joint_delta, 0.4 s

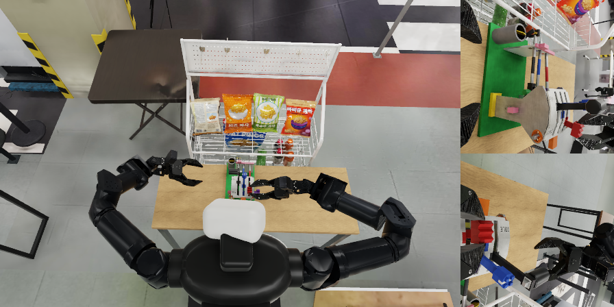R joints 99 -103 -70 -120 -42 -7 28, 364 -85 206, 14 87 -48, 97 -4 22, 30. L joints 92 130 46 -73 73 -29 -49, 475 141 138, 5 -88 -47, -100 -5 0, 80. Camera -112 20 1347, 50 -1 -86, 0 -100 1

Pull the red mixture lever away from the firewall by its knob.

R491485493517467515526470
